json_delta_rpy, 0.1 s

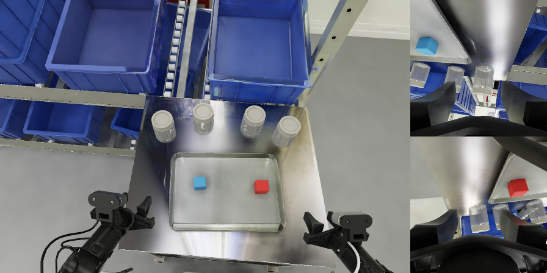R 226 -249 115, 74 20 -64, -13 98 15, 61. L 232 253 134, 77 -18 -61, 11 98 -15, 61. Camera 73 58 819, 48 3 -88, 7 -100 1

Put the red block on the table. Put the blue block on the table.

{"right": {"position": {"x": 8.4, "y": 9.3, "z": -0.7}, "rotation": {"roll": -0.9, "pitch": 3.0, "yaw": -0.1}, "grip": 0.70}, "left": {"position": {"x": 8.2, "y": -11.7, "z": -1.2}, "rotation": {"roll": 0.3, "pitch": 3.4, "yaw": 0.6}, "grip": 0.70}}
